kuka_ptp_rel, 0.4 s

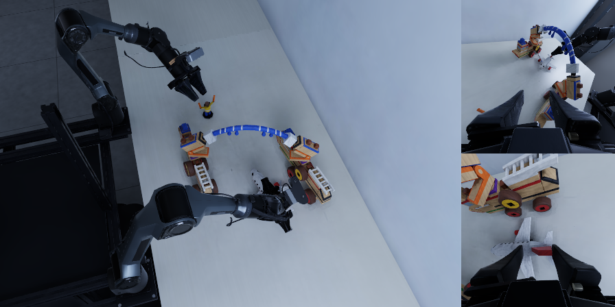R joints 5 117 -75 39 34 -31, 462 -198 83, 39 37 -84, 16 -93 -34, 55. L joints 13 82 -40 -72 57 90, 302 191 208, 46 -71 -54, -63 -68 36, 49. Camera 180 -662 1129, 15 54 -83, 97 -26 0

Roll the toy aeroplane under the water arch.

R: PTP_REL {A1 5.11, A2 -0.62, A3 1.11, A4 -1.92, A5 -2.82, A6 5.78}
R: GRIP(55.7)
L: GRIP(49.6)
